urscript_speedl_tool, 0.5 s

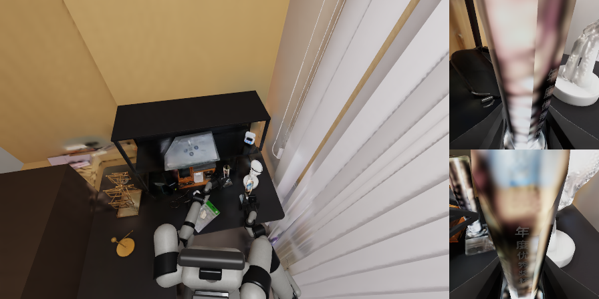R 163 1073 521, -11 14 98, 99 0 11, 35. L 35 1109 667, 77 16 62, 63 0 -78, 35. Camera 1199, 2 78 63, 100 -2 0

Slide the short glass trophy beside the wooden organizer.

speedl(in_tool([0.000, 0.000, 0.000, 0.00, 0.00, 0.00]), a=5) # right
rq_move(255) # right
speedl(in_tool([-0.016, -0.004, -0.006, 0.00, 0.00, 0.00]), a=5) # left
rq_move(255) # left
